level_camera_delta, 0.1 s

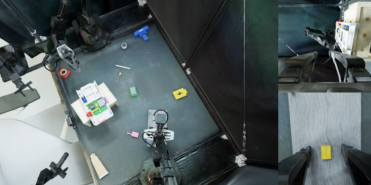R 104 1015 104, 3 91 42, 100 0 -7, 42. L -302 806 370, 50 2 -87, 0 100 2, 30. Camera 1037, 0 95 30, 100 0 0

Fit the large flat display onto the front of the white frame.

R501510495496499499499 L500500500500500500501
